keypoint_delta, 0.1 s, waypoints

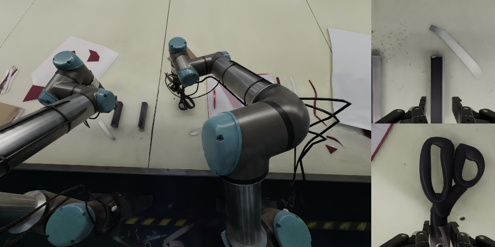R -33 734 532, 0 100 1, -87 0 -50, 33. L -395 682 393, 0 100 0, -100 0 4, 42. Camera 782, 0 92 40, 100 0 0

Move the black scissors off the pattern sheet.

R469510513472500483529500517 L500500501500500499500500498
